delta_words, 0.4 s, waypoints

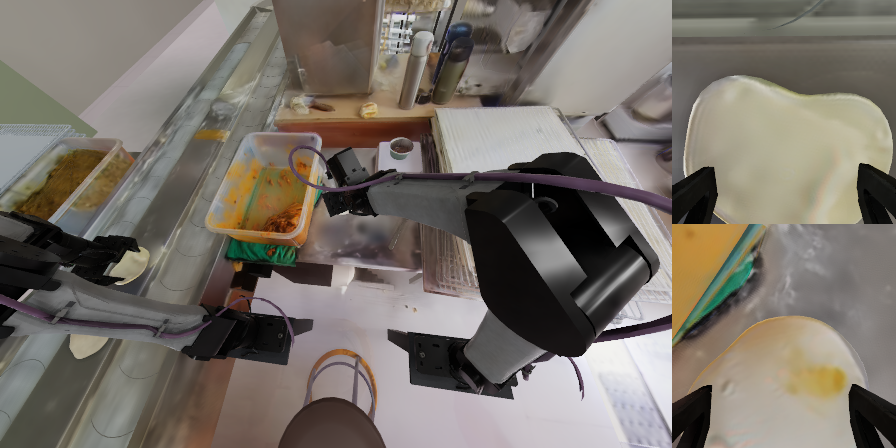R -13 493 333, -23 82 53, 91 0 41, 77. L -643 501 137, -19 98 2, 11 0 99, 76. Camera 516, -6 90 44, 100 7 0

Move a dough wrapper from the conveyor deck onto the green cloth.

R right 0 close 1 L right 2 up 35 tipaway 0 close 2
